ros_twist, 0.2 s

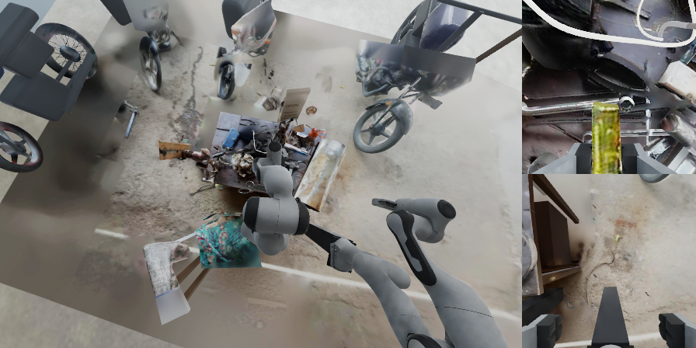R 326 -303 303, -2 0 -100, 0 -100 0, 78. L 440 362 117, -5 -6 -100, 58 -81 2, 21. Camera 165 371 1144, 16 5 -99, 29 -96 0

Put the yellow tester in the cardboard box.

right_twist: {linear: {x: 0.000, y: 0.000, z: 0.000}, angular: {x: 0.00, y: 0.00, z: 0.00}}
right_gripper: {position: 0.078}
left_twist: {linear: {x: 0.073, y: -0.052, z: 0.001}, angular: {x: -0.04, y: -0.02, z: 0.00}}
left_gripper: {position: 0.015}
